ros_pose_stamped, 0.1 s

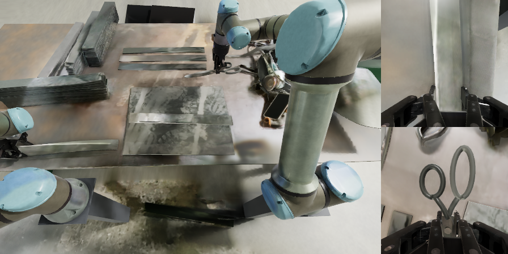R 612 -170 74, 0 0 -100, -97 -26 0, 23. L 209 683 13, 0 0 -100, -100 -2 0, 47. Camera -117 -1 747, 50 -3 -87, -3 -100 1
right_pose: {position: {x: 0.6123, y: -0.1701, z: 0.0745}, orientation: {x: 0.792, y: -0.610, z: 0.000, w: 0.001}}
right_gripper: {position: 0.0235}
left_pose: {position: {x: 0.2090, y: 0.6828, z: 0.0125}, orientation: {x: 0.714, y: -0.701, z: -0.001, w: 0.002}}
left_gripper: {position: 0.0469}

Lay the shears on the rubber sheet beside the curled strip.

right_pose: {position: {x: 0.5872, y: -0.0877, z: 0.0623}, orientation: {x: 0.767, y: -0.641, z: 0.000, w: 0.001}}
right_gripper: {position: 0.0002}
left_pose: {position: {x: 0.2088, y: 0.6827, z: 0.0123}, orientation: {x: 0.714, y: -0.700, z: -0.001, w: 0.001}}
left_gripper: {position: 0.0071}
